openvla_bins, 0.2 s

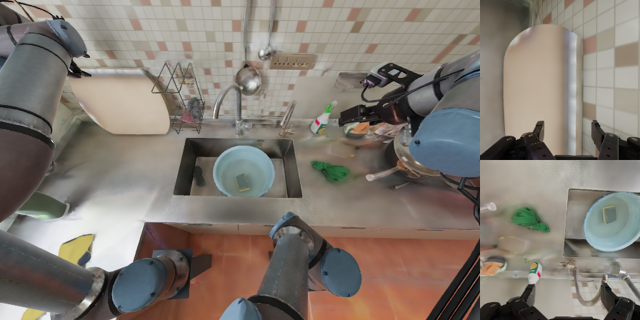R 335 -111 466, -4 3 100, -100 2 -4, 88. L -604 -373 629, 2 -8 100, 2 -100 -8, 66. Camera 966, 0 -49 -87

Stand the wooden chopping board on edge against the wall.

done
